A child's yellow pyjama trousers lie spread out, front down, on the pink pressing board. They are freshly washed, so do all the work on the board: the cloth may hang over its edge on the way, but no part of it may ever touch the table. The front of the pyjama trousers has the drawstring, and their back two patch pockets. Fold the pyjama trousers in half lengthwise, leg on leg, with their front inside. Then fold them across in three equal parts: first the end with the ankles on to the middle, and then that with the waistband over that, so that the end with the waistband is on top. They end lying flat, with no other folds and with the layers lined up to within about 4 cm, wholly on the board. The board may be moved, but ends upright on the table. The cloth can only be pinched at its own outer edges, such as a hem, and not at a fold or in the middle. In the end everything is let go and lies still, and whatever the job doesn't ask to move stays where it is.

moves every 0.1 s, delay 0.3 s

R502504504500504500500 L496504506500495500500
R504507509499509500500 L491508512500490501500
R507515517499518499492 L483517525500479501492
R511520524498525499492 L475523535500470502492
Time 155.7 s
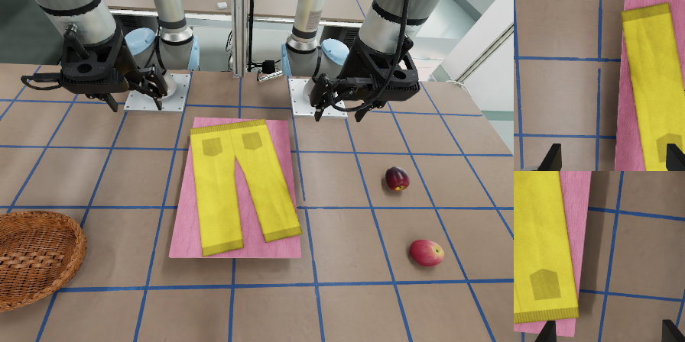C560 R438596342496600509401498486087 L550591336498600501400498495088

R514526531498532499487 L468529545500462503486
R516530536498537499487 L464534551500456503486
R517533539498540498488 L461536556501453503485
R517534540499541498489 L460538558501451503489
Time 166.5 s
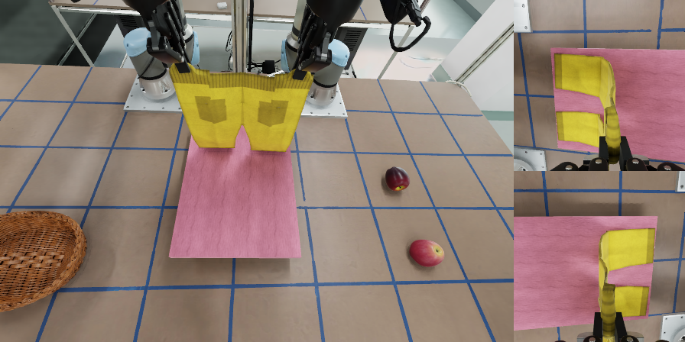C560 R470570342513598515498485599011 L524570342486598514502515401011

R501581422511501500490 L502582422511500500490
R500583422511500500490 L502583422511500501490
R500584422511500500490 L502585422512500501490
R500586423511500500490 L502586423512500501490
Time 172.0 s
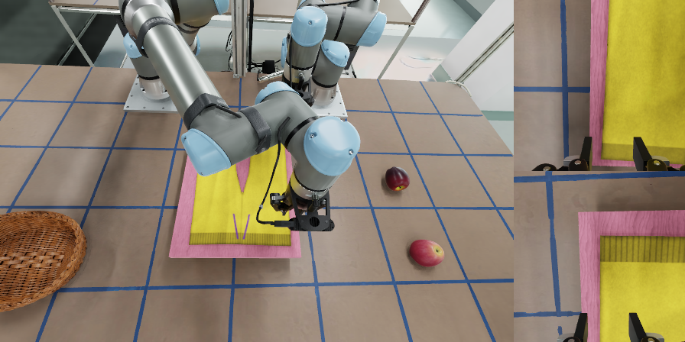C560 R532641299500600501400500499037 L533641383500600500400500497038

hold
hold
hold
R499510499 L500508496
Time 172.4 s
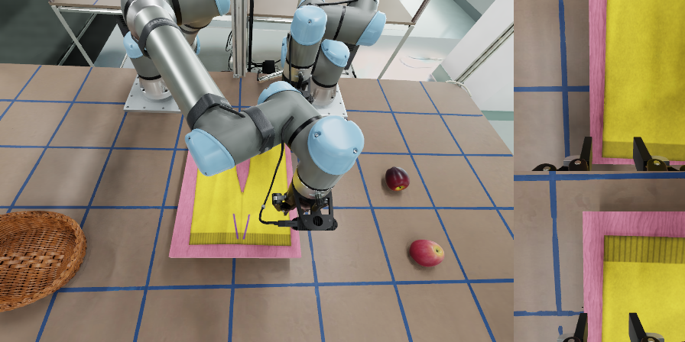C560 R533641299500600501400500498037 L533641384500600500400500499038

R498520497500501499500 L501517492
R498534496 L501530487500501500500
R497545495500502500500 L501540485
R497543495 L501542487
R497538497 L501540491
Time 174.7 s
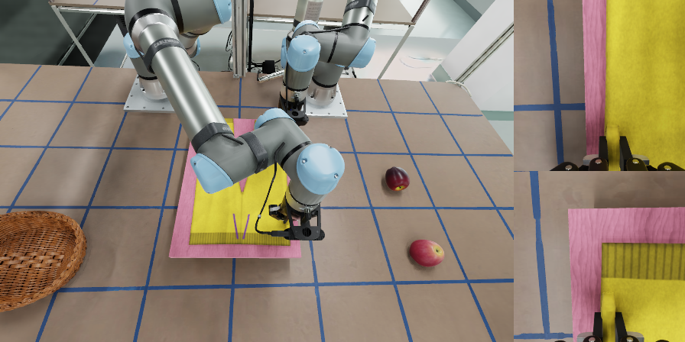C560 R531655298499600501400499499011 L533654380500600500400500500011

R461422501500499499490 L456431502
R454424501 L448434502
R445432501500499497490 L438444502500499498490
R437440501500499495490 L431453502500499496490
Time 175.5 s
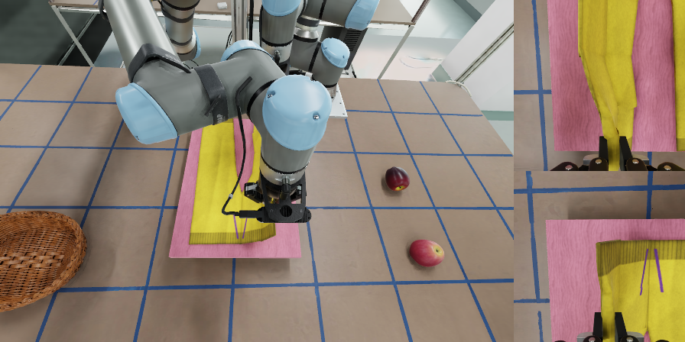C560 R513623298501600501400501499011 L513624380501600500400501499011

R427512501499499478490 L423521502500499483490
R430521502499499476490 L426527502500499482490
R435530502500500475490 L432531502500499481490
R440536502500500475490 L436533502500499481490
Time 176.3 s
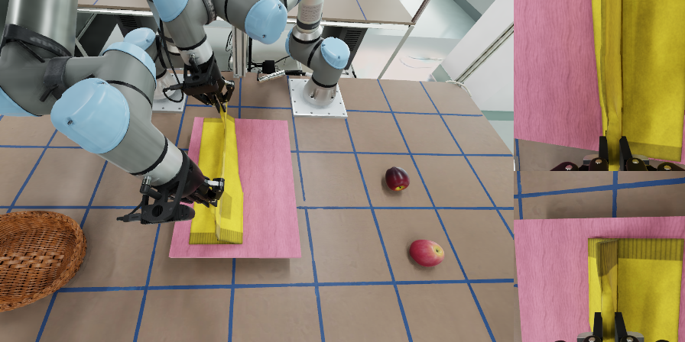C560 R479626298533594502406533498011 L478629380526597501403526498011

R472544502499499486490 L471532502500500489490
R478543502499499489490 L477529502499500491490
R484531501500499493517 L483521502499500494517
R488520501500500495517 L487514501500500496517
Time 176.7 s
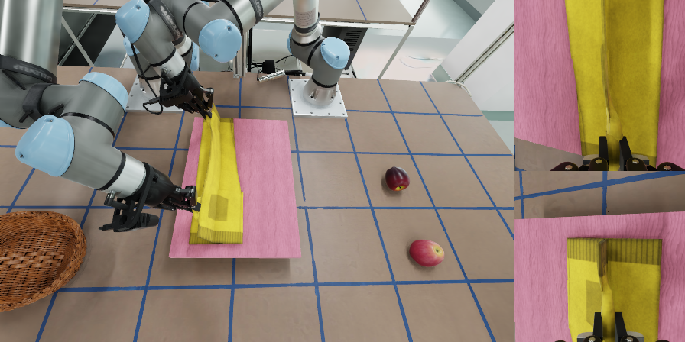C560 R468637298549587501413549497011 L467637380538593501407538497011

R492511500500500497517 L492508501500500498517
R496506500500500499517 L495504501500500499517
R498503500500500499510 L497503501500500499516
L499502501
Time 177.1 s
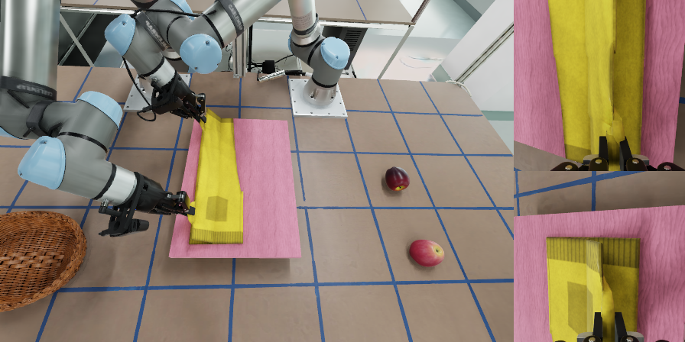C560 R464645299555583501417555497015 L462643380543590501410543497012

hold
hold
hold
hold
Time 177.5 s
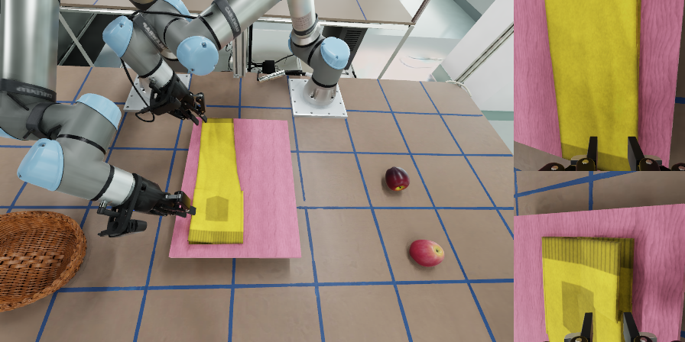C560 R463646299556583501417556497028 L461643381544590501410544497028

hold
hold
hold
hold
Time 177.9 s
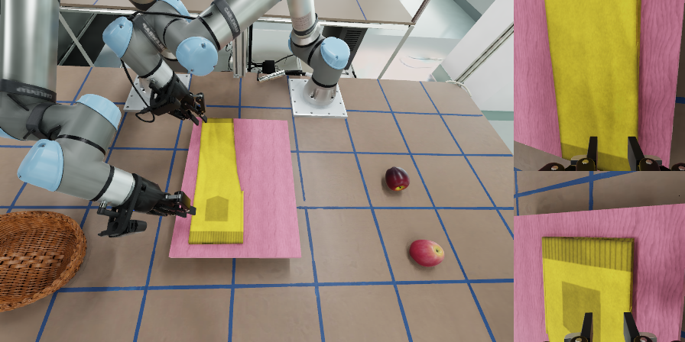C560 R463646299556583501417556497028 L461644381544590501410544497028

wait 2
R497489500500500503500 L498491500500500504500
R493479500500500507500 L497482500500500507500
R492470510502504511500 L505474499500500511500
R492463520504508514500 L515468499500500514500
R496467536507515514500 L531471498500500514500
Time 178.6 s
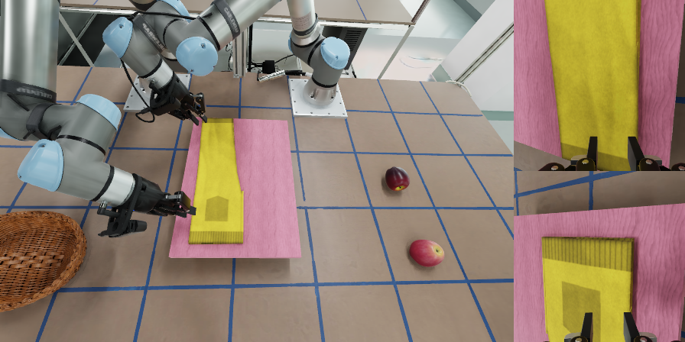C560 R463646299556583501417556497028 L461643381544590501410544497028

R500472549510520514500 L543475498500500513500
R504480562512525514505 L556480498499500512500
R507485570513529513505 L564485498499500511500
R509490578513532513508 L572488498499500510500
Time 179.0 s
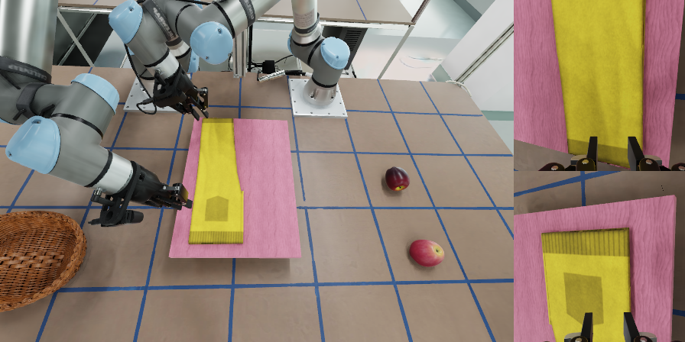C560 R461639303547588501412547504028 L464637380534594501406534497028

R510494583513535513508 L577490499500500509500
R512498589512538513506 L582492499500500509500
R513501593512540513505 L586492499500500509500
R513505597511542514500 L590492499500500509500
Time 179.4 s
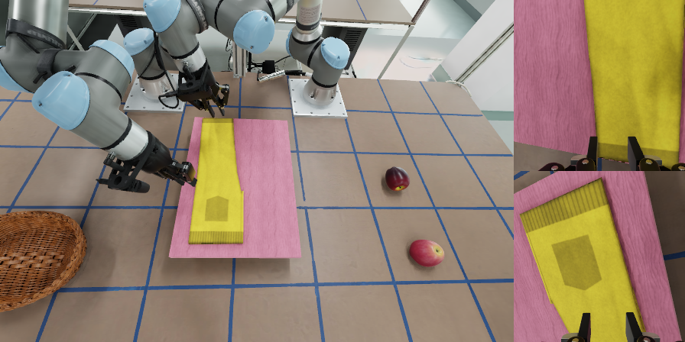C560 R462635319537593501411535528033 L478633380525597500403525497028

R514508600511544514500 L594492498500500509500
R514513603510546514500 L596493498499500510500
R514517604509547514500 L597493498499500510500
R514521605507547514500 L598493499499500510500
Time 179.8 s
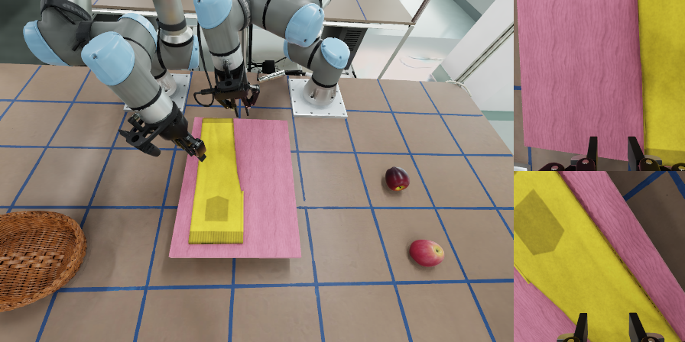C560 R465635341527596501422521559038 L499631379518598501402518497028

R514524605506548515500 L598493499499500510500
R513525601504546514500 L594493499499500509500
R512525597503544514500 L589493499500500509500
R509521580501536511500 L574495500500500507500
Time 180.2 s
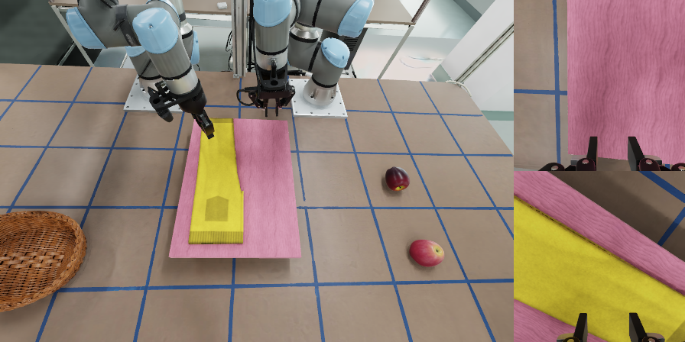C560 R469638366515599501449507586038 L522629378510599501401510496028

R507517565500529509500 L560496501500500506500
R504511544500520506500 L540497501500500504500
R502507527500512504500 L525498501
R501503515500507502500 L513499501
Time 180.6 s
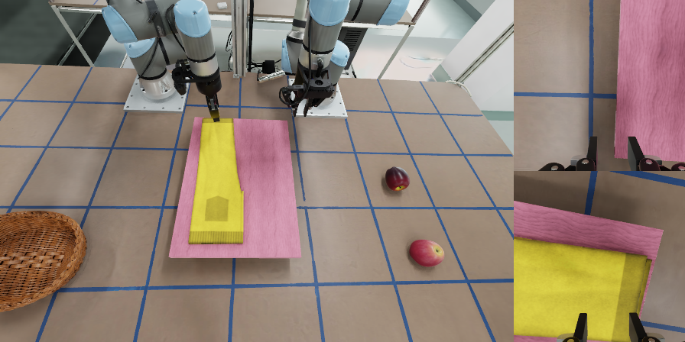C560 R472644388504600501482500598038 L544627378503600500400503496028

R500502507500503501500 L506500501
R500501504 L503500501
hold
hold
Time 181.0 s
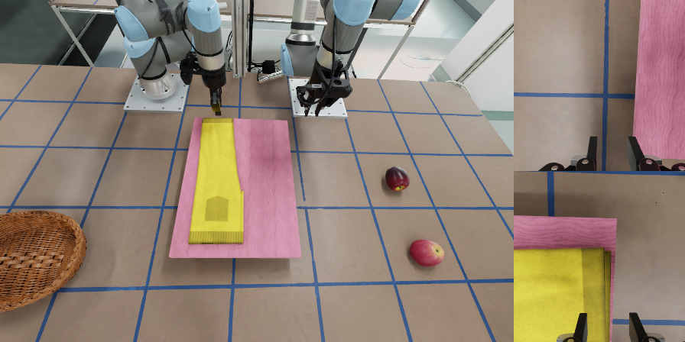C560 R473646397500600500496500600038 L551626378500600500400500496028

hold
hold
hold
R498508496
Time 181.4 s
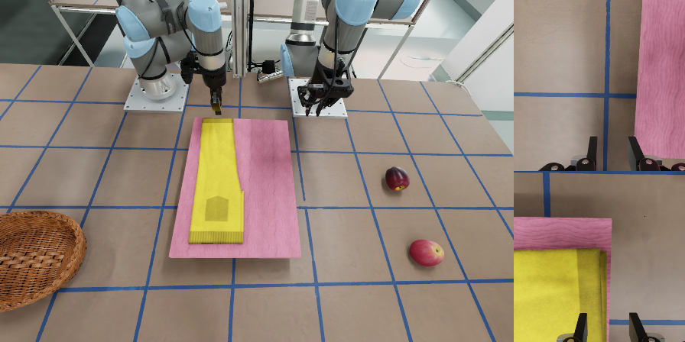C560 R473647397500600500496500600038 L552626378500600500400500496028

R496517492
R496525492
R496530493
R497526495500500500484
R498521497500500500484
R499514498500500500482
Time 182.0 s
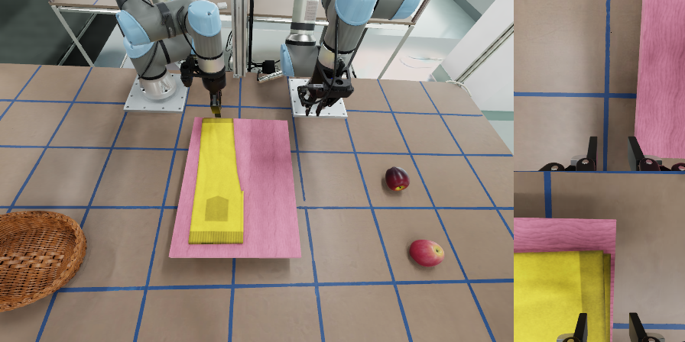C560 R473650396500600500496500600038 L552626378500600500400500496028

R500509499
R500505499500500500474
R500503500500500500478
R499503501501500500479
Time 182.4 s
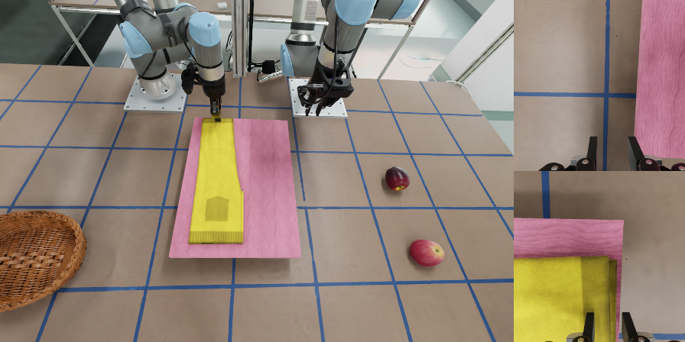C560 R472655395500600500496500600024 L552626378500600500400500496028

R499502501501500500480
R499499503501500501488
R499499503501500500488
R499499503500500500488
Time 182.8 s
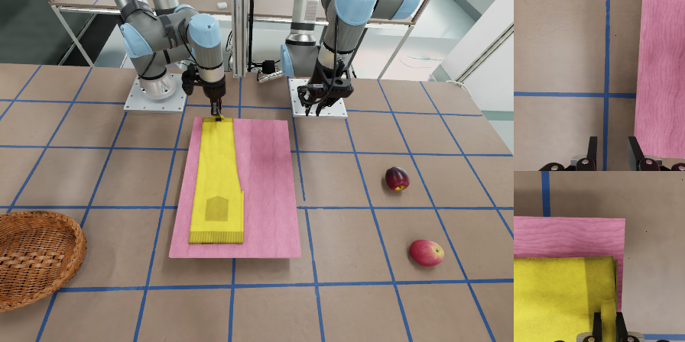C560 R472656395500600500496500600012 L552627378500600500400500496028

R500499502
hold
R501489498
R500478495
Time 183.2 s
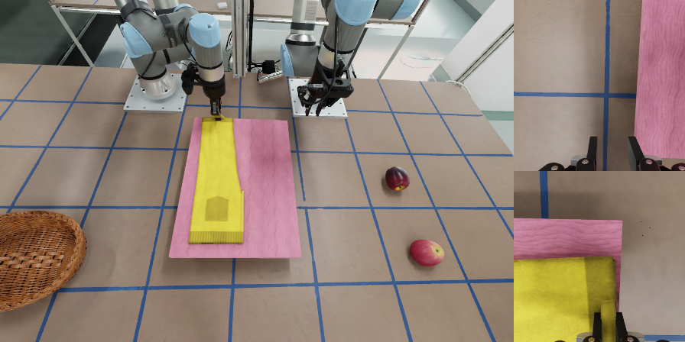C560 R472655396500600500496500600012 L552626378500600500400500496028

R501458490
R501442485
R501432476501500500490
R501426469
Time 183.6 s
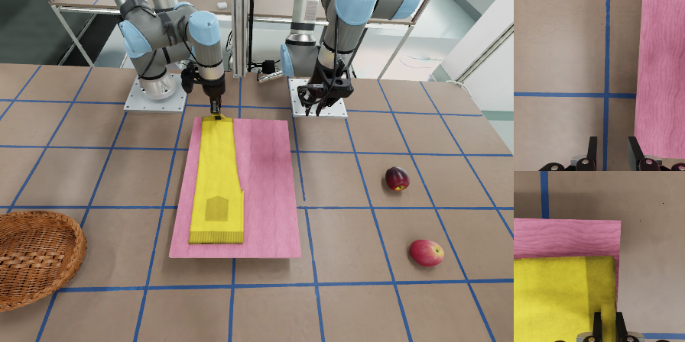C560 R472653396500600500496500600012 L552626378500600500400500496028

R502427458503500500490
R502429450503500500490
R502436440506500500490
R503443433509500501490
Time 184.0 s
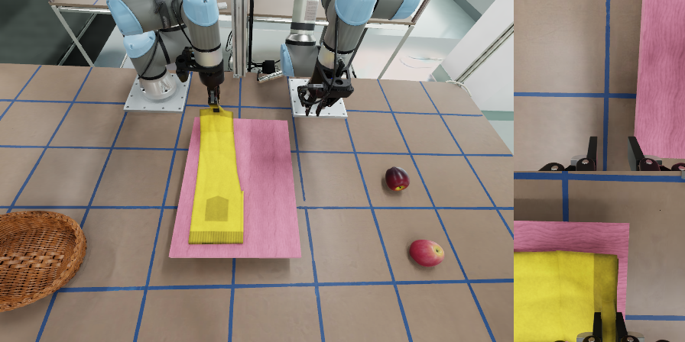C560 R473639391500600500496500600012 L552626378500600500400500496028

R503456424514500501490
R503467418519501501490
R503483414525501501490
R503496411529501501490
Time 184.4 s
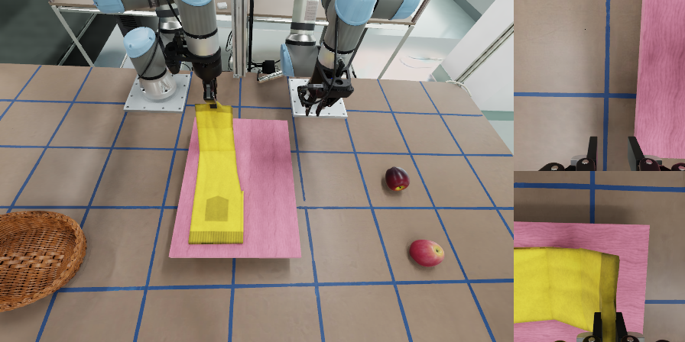C560 R473623377500600505496495600012 L552626378500600500400500496028

R503511413532500501490
R503523415534500501490
R503534421535500501490
R502542427535500501490
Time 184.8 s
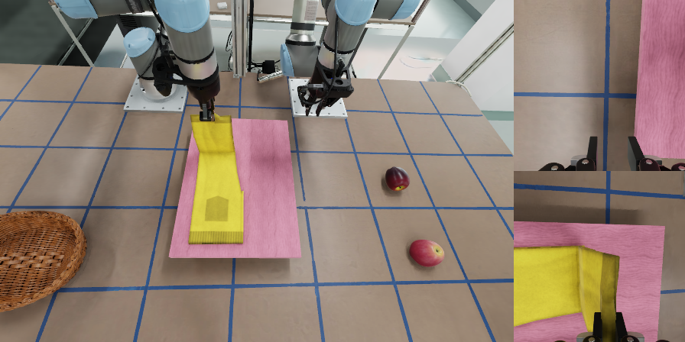C560 R474617357498597523496477597012 L552626378500600500400500496028

R502549436533500501490
R502553444530501501490
R501556455525501501490
R501558464521501501490
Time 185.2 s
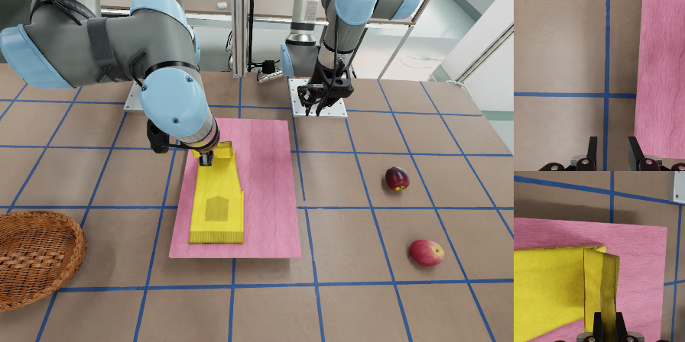C560 R475625336497585553497447585012 L552626378500600500400500496028

R500554473516500501490
R500549480513500500490
R500535485509500500516
R500523489506500500516
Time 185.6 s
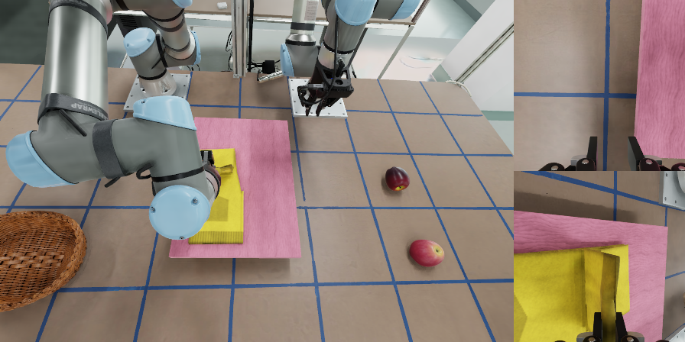C560 R476636326497574568498432574012 L552626378500600500400500496028

R500513492503500500516
R500507495502500500516
R500504497501500500509
R500502498
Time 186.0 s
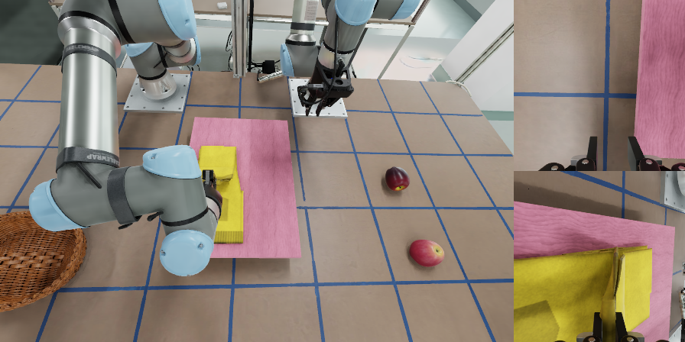C560 R476645322496568574498426568015 L552626378500600500400500496028

R499502499
hold
hold
hold
